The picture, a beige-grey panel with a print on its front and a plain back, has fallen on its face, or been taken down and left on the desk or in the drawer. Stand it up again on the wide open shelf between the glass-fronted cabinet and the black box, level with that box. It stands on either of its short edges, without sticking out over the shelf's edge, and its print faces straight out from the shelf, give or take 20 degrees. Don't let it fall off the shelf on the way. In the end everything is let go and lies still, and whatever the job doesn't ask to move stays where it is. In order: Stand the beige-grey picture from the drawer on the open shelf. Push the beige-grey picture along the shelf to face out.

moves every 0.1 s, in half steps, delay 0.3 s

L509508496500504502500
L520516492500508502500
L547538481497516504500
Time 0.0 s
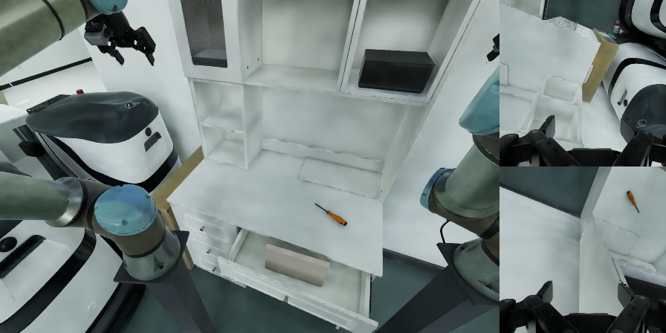C540 R670552415502588548400499504087 L417550433502587549400499506088

L565554472495522505500
L591576461494532509500
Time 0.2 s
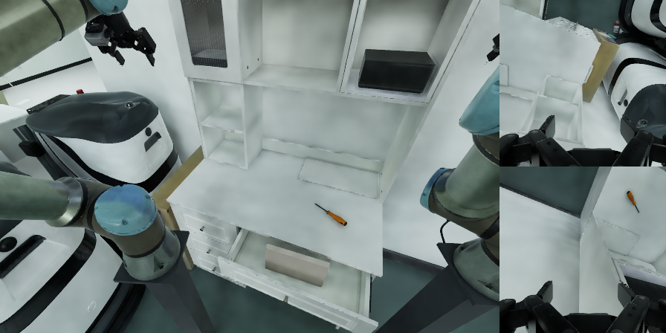C540 R670552415502588548400499504087 L418551433502587548400499507088

L601584454494538511500
L611592452494540511500
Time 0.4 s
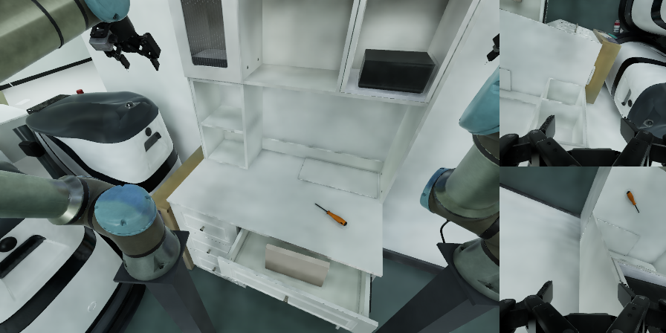C540 R670552415502588548400499504087 L423554431504588547401498513088

L609592452492540511500
L609592452492540511500
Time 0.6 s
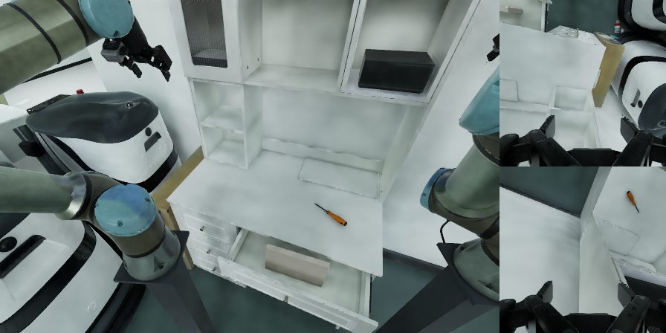C540 R670552415502588548400499504087 L431562428506589545403495523088

L609592452492540511500
L609592452494540509500
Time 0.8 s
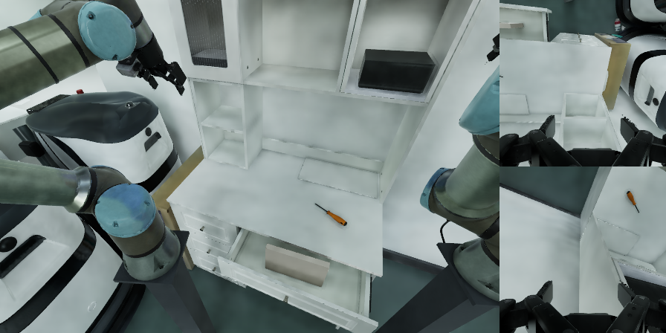C540 R670552415502588548400499504087 L441570423508590542407492535088

L609592452494540509500
L609594452494540511500
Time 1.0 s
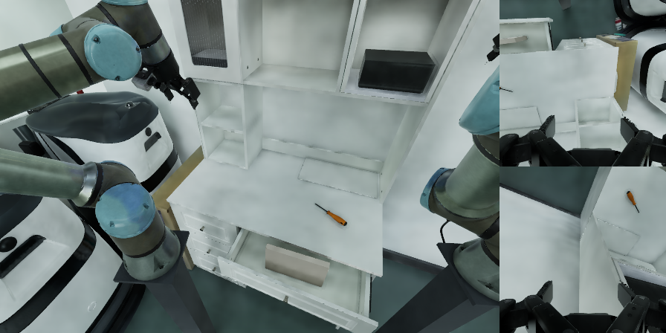C540 R670552415502588548400499504087 L451579419510592538412490547088

L611594452491540513500
L609594452492540511500
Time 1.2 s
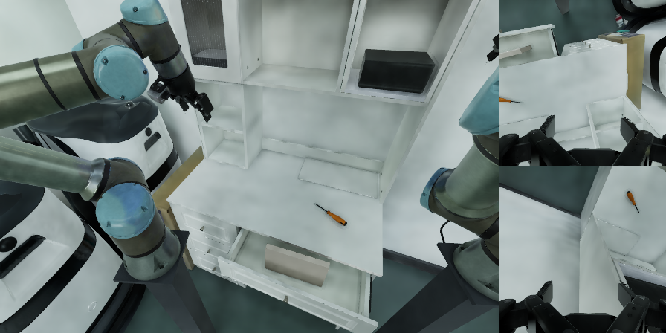C540 R670552415502588548400499504087 L461587414513593535419489558088

L609592452492540511500
L608594450494540511500
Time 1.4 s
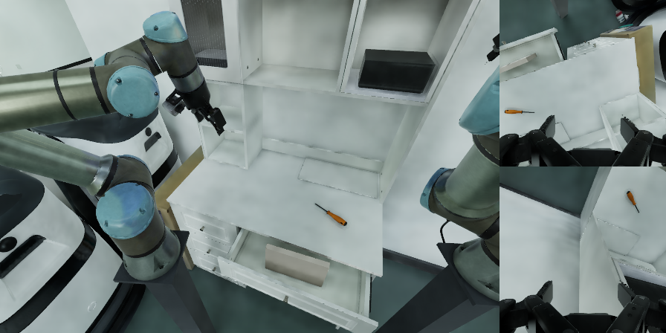C540 R670552415502588548400499504087 L471596410513594531428487568088

L606596449494540511500
L601598451494538511500
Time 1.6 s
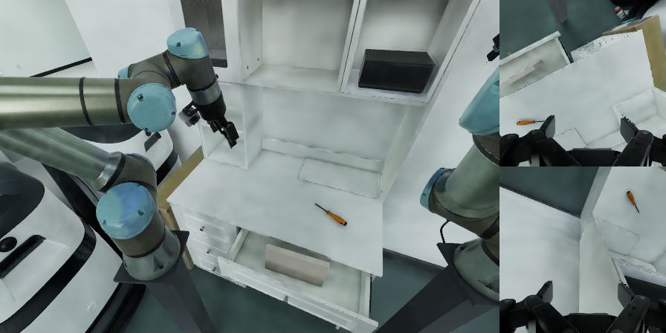C540 R670552415502588548400499504087 L481604406514595527438487577088

L599598452492538511500
L597600452492538511500
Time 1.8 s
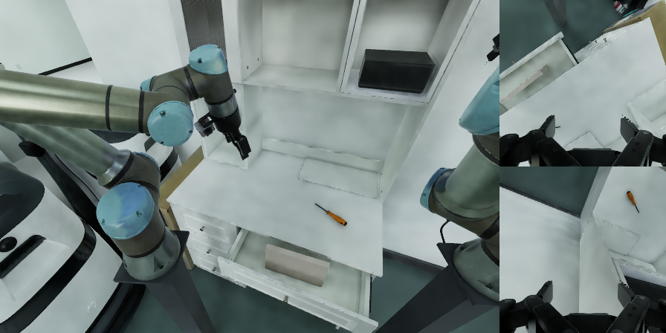C540 R670552415502588548400499504087 L491613401514596523448487585088

L595602449492538511500
L594602449494538511500
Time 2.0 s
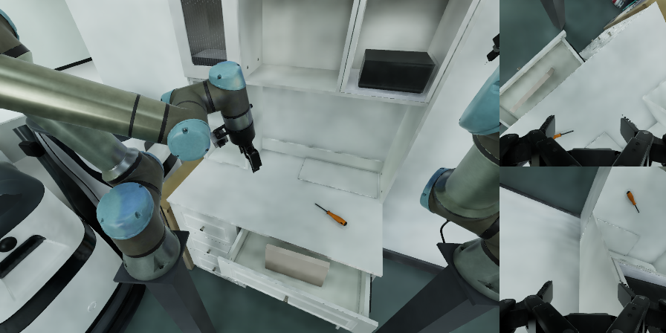C540 R670552415502588548400499504087 L501622397513597520459487590088

L591604451494538509500
L585608451494536509494
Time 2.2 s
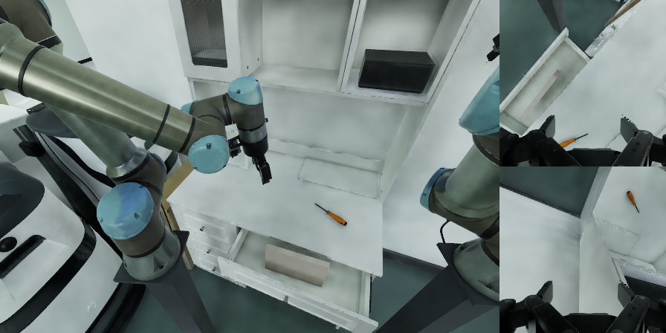C540 R670552415502588548400499504087 L509631392512598516471488595088

L581610451494534509494
L571612449494534509491
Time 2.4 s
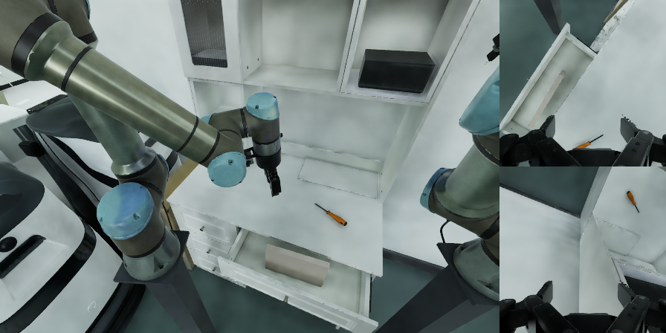C540 R670552415502588548400499504087 L518640388510599512483490598088

L565616450494532509500
L550622451494530509492
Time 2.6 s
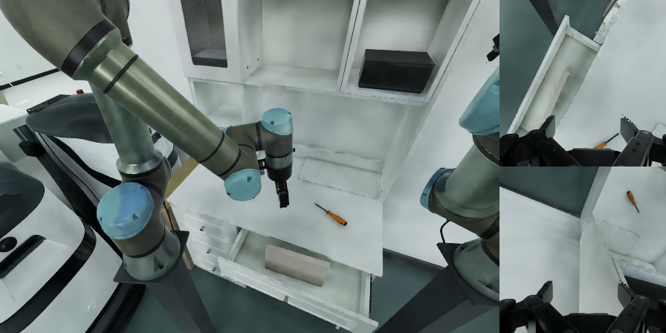C540 R670552415502588548400499504087 L527653382508599509497491600082

L540626451495526507494
L528630450495524505488
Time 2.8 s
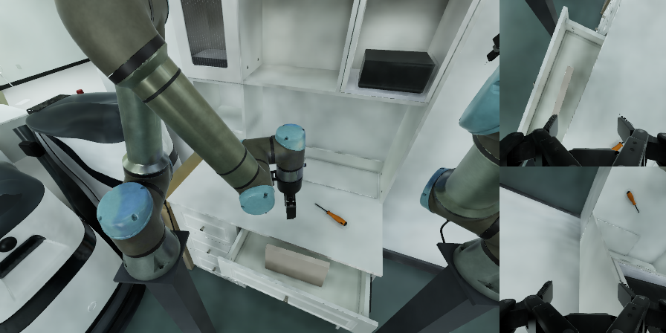C540 R670552415502588548400499504087 L532661379507600507505493600080

L522632451495524505493
L517622454497522506489
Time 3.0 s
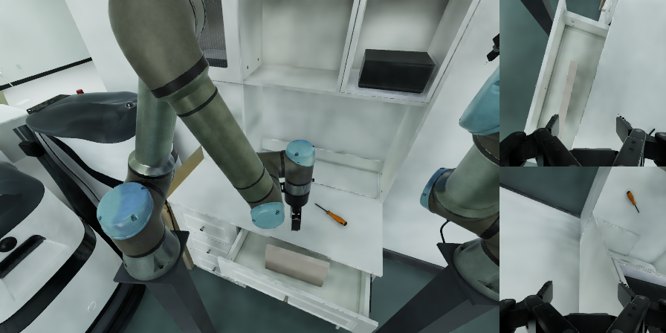C540 R670552415502588548400499504087 L537675373504600504517495598074

L516612458497520506495
L512580470497514504494
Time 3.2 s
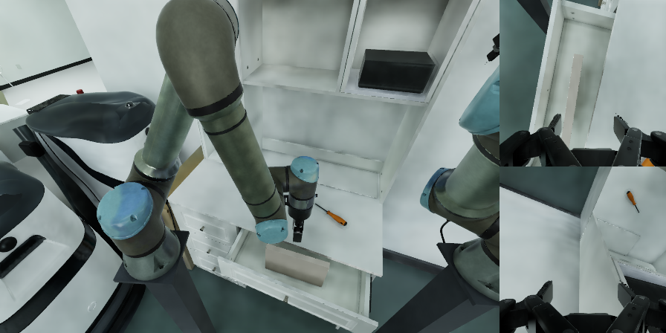C540 R670552415502588548400499504087 L539684370503600503522497597070

L508556479497510504500
L504524491
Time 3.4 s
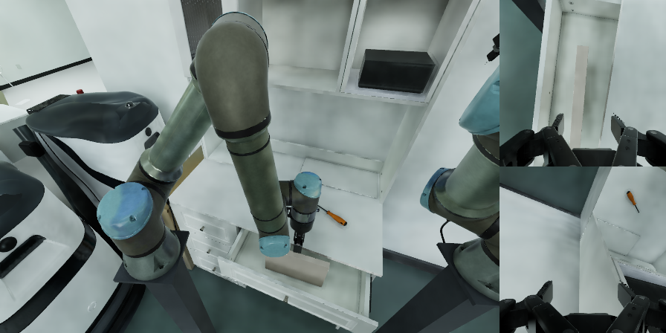C540 R670552415502588548400499504087 L540695366501600501529498596064

L503510496
hold
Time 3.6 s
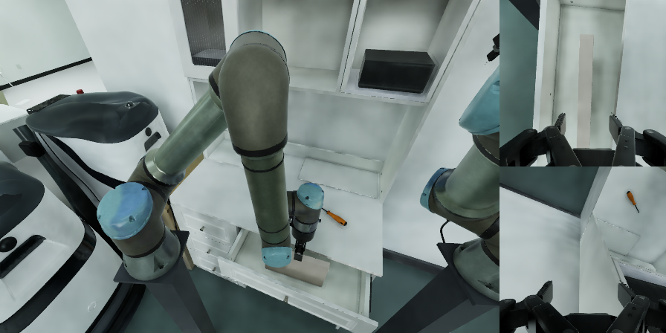C540 R670552415502588548400499504087 L541702363500600500533500594062

hold
L502512500
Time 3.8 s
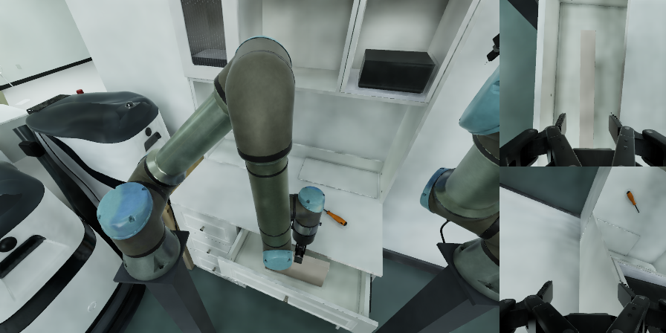C540 R670552415502588548400499504087 L541704362499600500534500594061

L502526498
L502548498500500500492
L502558498500500500492
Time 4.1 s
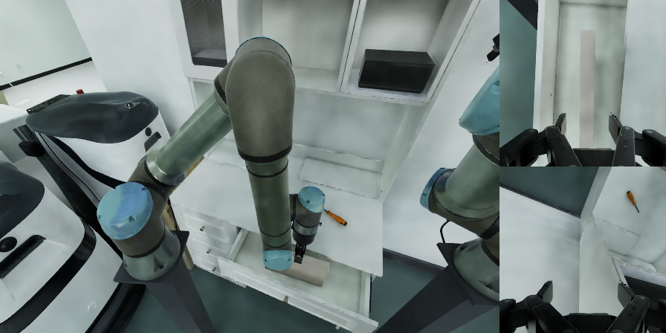C540 R670552415502588548400499504087 L541704362499600500534500594061

L502564498500500500488
L502564498500500500495
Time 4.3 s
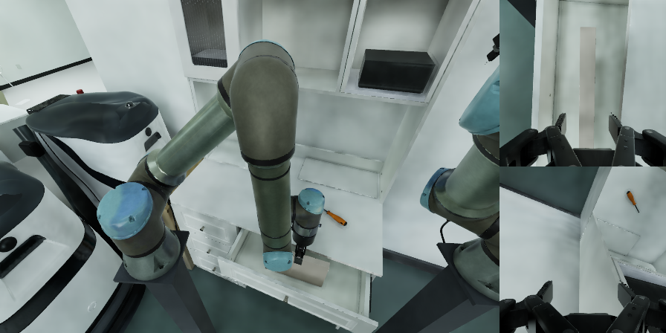C540 R670552415502588548400499504087 L542707362500600500534500594061

L502554498500500500494
L502544498
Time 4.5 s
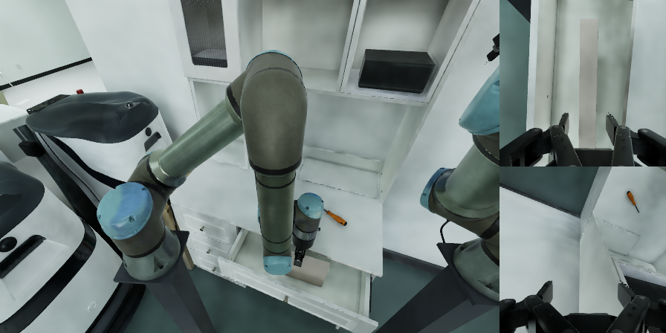C540 R670552415502588548400499504087 L542713362500600500534500594053

L500522498500500500460
L500510498500500500460
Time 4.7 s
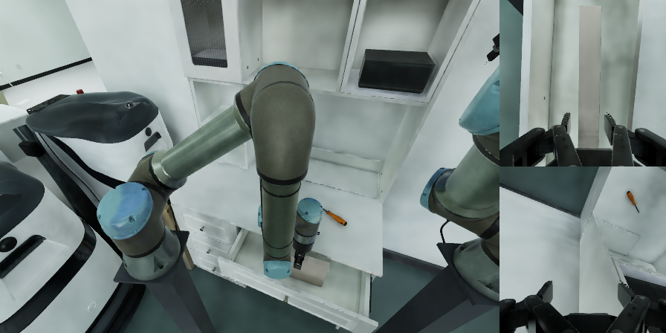C540 R670552415502588548400499504087 L542718362500600500534500594049

L500502500500500500460
L500500500500500500469
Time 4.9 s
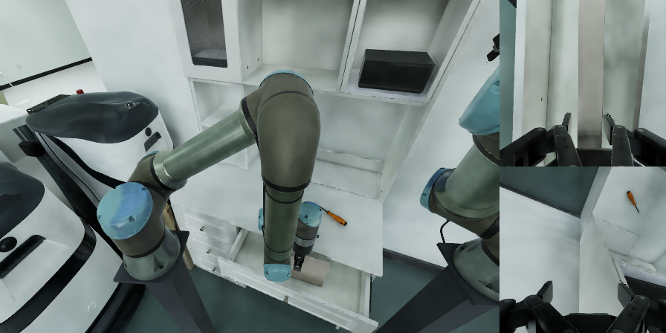C540 R670552415502588548400499504087 L542722362499600500534500594047

L500502500500500500475
L500502500500500500476
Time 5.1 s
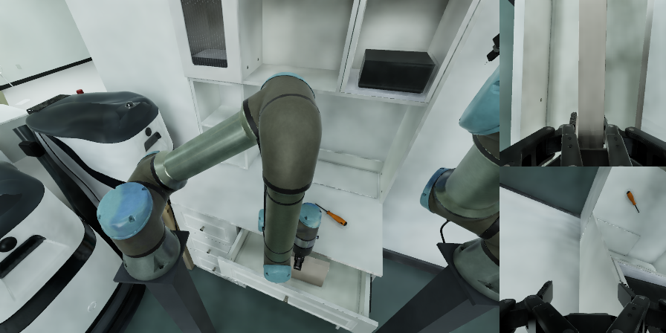C540 R670552415502588548400499504087 L542722362500600500534500594028

L500502500500500500476
hold
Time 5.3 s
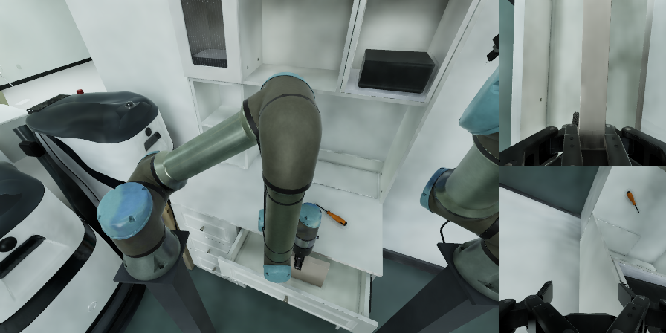C540 R670552415502588548400499504087 L542722362500600500534500594025

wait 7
L500486500
L500470500
L500432500
L502406500
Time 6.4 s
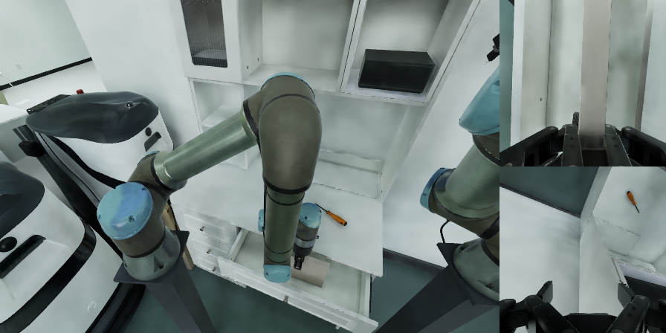C540 R670552415502588548400499504087 L542722362500600500534500594025

L502386500
L504384501
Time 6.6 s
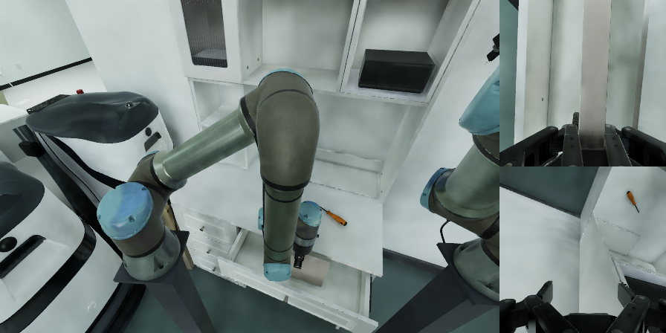C540 R670552415502588548400499504087 L542719362499600500534500594025

L503380505502504498490
L504378511505508497490
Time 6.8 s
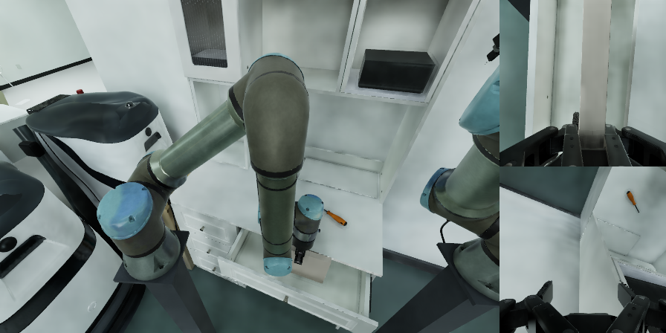C540 R670552415502588548400499504087 L542710362499600500534500594025

L503378525515522495490
L503382535522530492490
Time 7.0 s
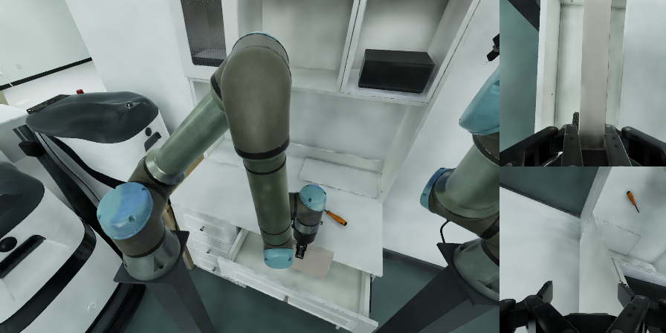C540 R670552415502588548400499504087 L542700362499600500534500594025

L503400547529540489490
L504416552529542489490
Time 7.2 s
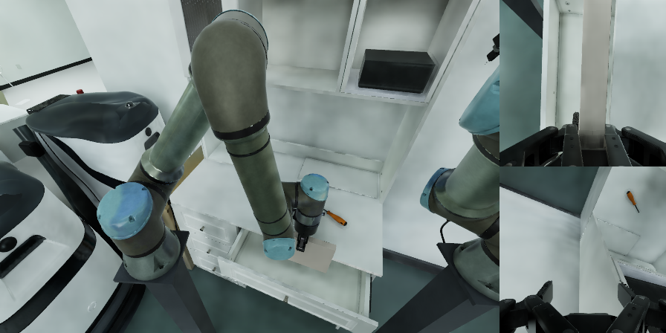C540 R670552415502588548400499504087 L542689364500600502538498593025

L504430552531544490490
L504430552531544490490
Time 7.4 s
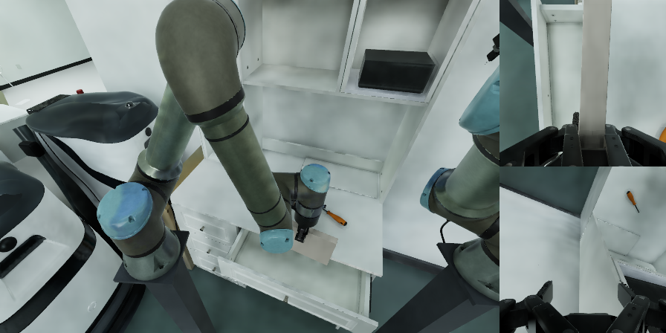C540 R670552415502588548400499504087 L542678367503599510547490588025

L504434552531544490490
L504432552531544490490
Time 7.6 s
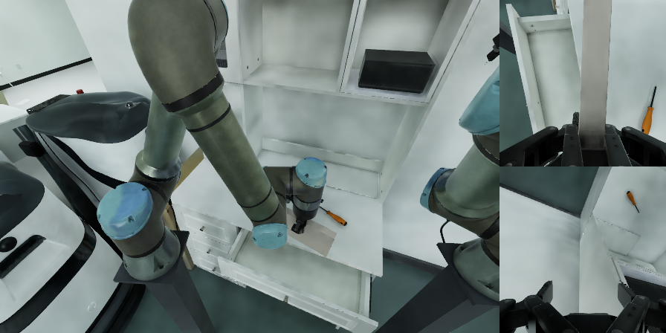C540 R670552415502588548400499504087 L542671372508598518558480579025

L504432552531544490490
L504432552531544490490
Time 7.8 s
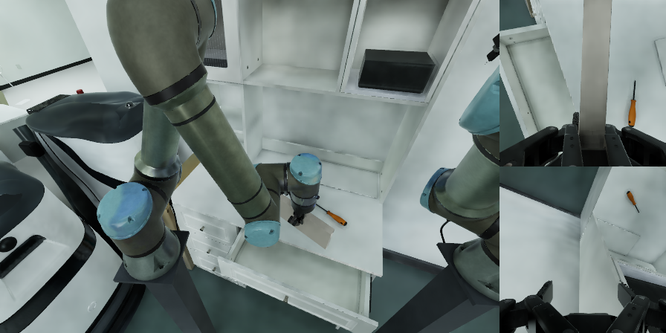C540 R670552415502588548400499504087 L542665377515595526568471568025

L504432552531544490490
L504432554531544490490
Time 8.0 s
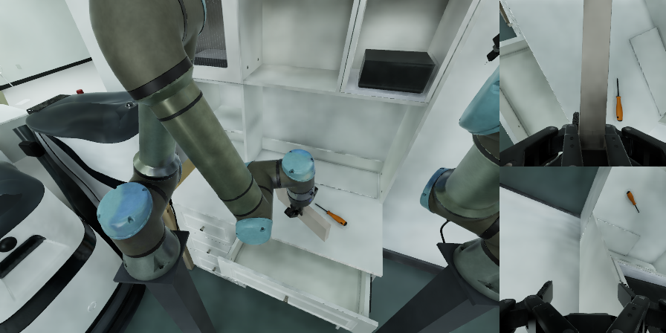C540 R670552415502588548400499504087 L543659382522592533575463554025

L502430553531542490490
L501428555533542490490
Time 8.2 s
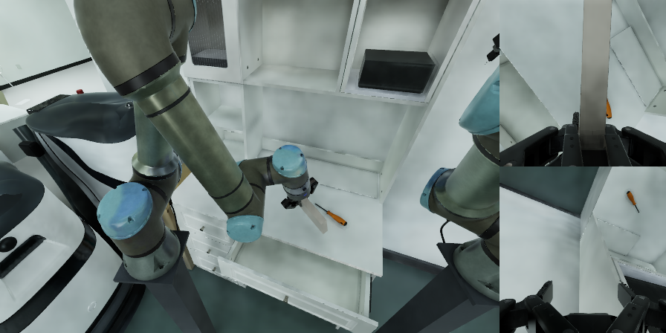C540 R670552415502588548400499504087 L543653386530588538581456539025

L499424555533542490490
L499422557534542490490
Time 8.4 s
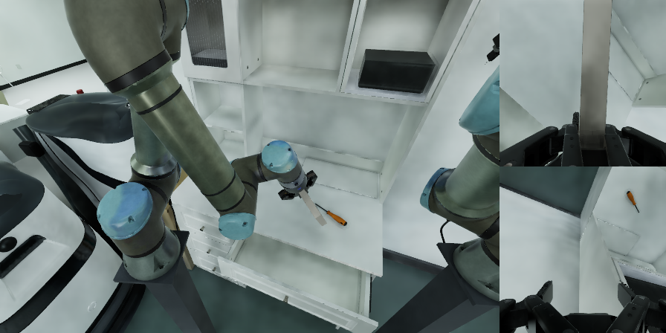C540 R670552415502588548400499504087 L543647391538583541584450523025

L497420558534540490490
L497418558536538491490
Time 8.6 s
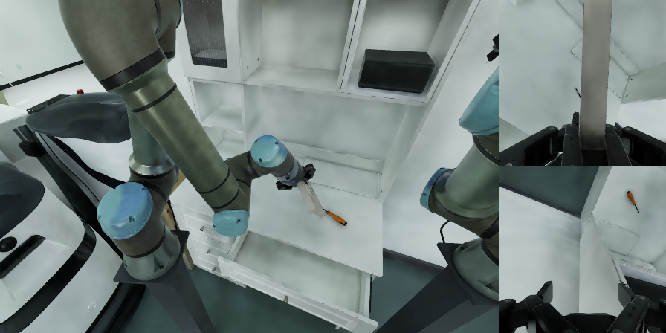C540 R670552415502588548400499504087 L544641396546577544584446506025

L492412560537538489490
L492410560539536489490
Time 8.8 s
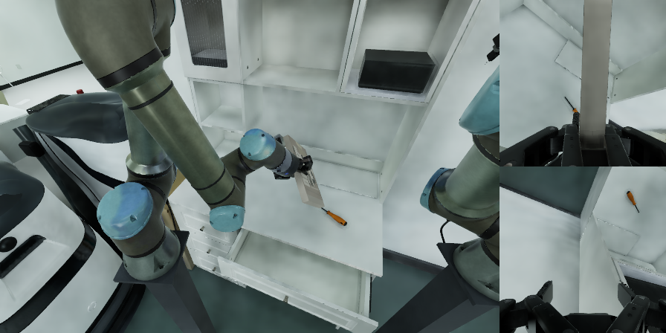C540 R670552415502588548400499504087 L543634401554571545582444489025

L488404563539536489490
L489402565541534490490
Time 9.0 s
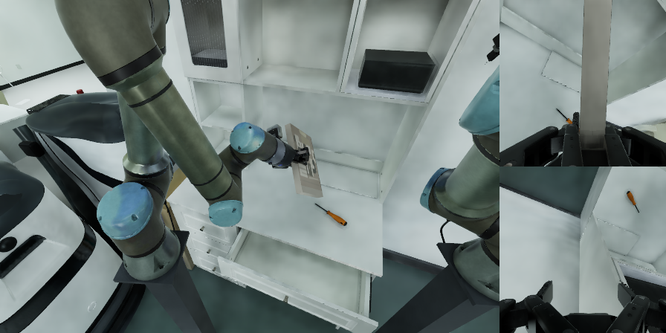C540 R670552415502588548400499504087 L543626406562564546578444473025

L485394566541532488490
L485392566543530486490
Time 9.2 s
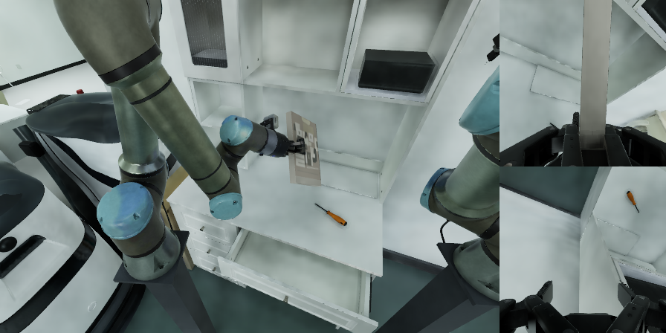C540 R670552415502588548400499504087 L542618412569556545572446457025

L478386569543528486490
L478382571545526486490
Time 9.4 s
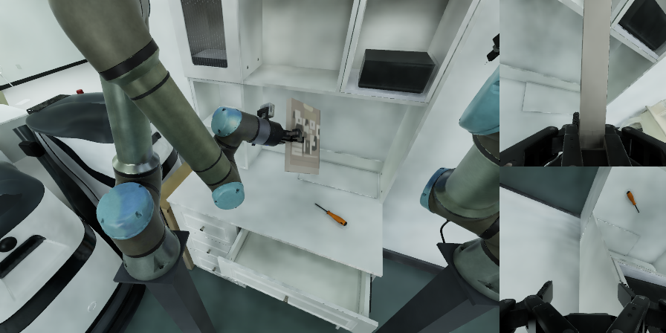C540 R670552415502588548400499504087 L541609418576548544565450443025

L474378572546524485490
L474374572548524485490
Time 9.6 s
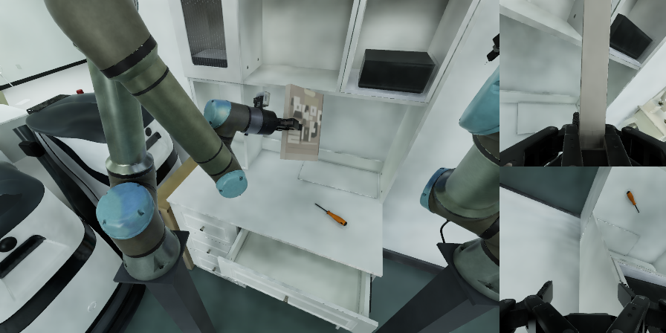C540 R670552415502588548400499504087 L540600424582539542557456431025

L471374574548524485490
L472376572548524485490
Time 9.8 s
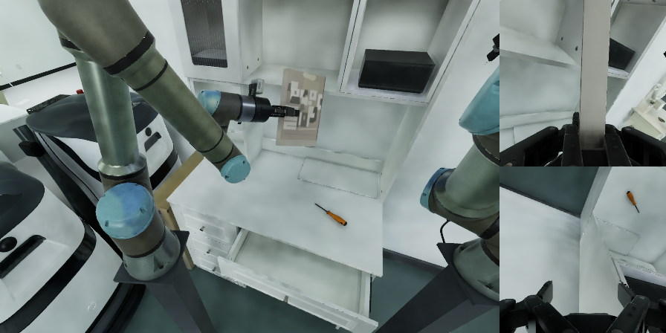C540 R670552415502588548400499504087 L537589430587530540549464421025

L475392564542520486490
L477404557537518487490
